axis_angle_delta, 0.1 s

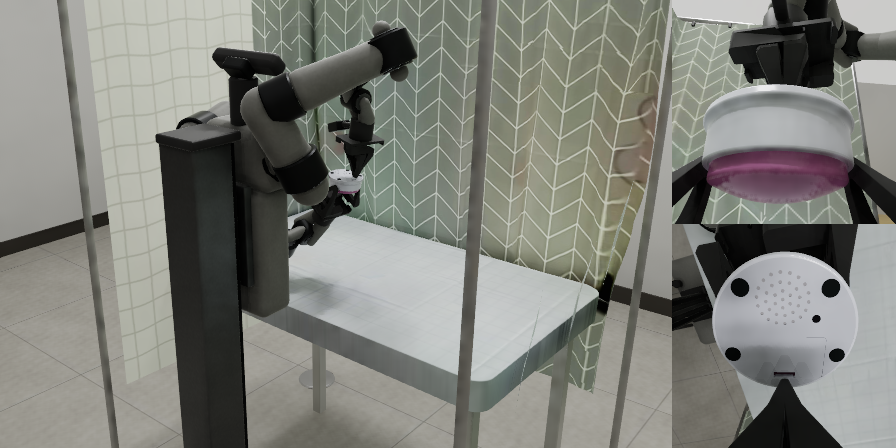R 310 -33 315, -1 15 -99, 97 -24 -5, 0. L 318 2 272, -4 -64 77, -100 8 2, 79. Camera -1063 -1126 824, 72 60 -34, 64 -77 0

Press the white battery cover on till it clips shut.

right position: -0.1 -0.7 0.3; rotation: -0.90 -0.21 -0.39 0.9
left position: 0.0 0.0 0.0; rotation: 0.96 0.28 0.09 0.1; gripper: 6.7
